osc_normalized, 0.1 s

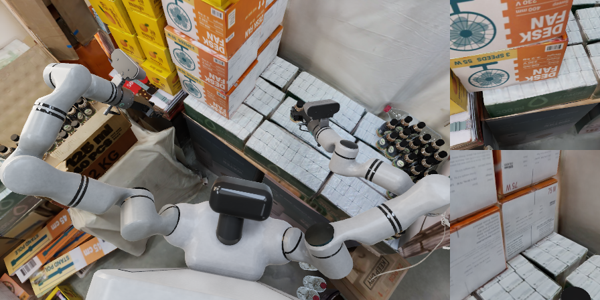R 486 -175 198, 76 28 -58, 36 -93 1, 41. L 327 303 312, 36 -28 -89, -60 -80 1, 44. Camera -85 -4 1073, 38 7 -92, 19 -98 0

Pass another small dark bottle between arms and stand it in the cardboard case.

[-0.042, 0.081, 0.020, 0.004, 0.001, 0.111, 1.00, 0.013, -0.072, 0.015, 0.000, -0.005, -0.100, -0.40]
